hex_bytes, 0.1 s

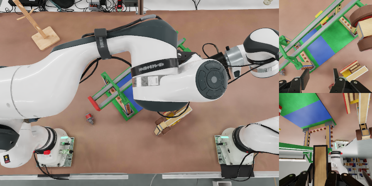R 214 708 354, -85 48 -19, 23 3 -97, 32. L 82 591 254, -10 93 36, 99 10 2, 51. Camera 1036, -1 94 35, 100 1 0

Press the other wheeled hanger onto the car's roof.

87182979F7887E37C8FFF7C487C87E7CF7DD89669A
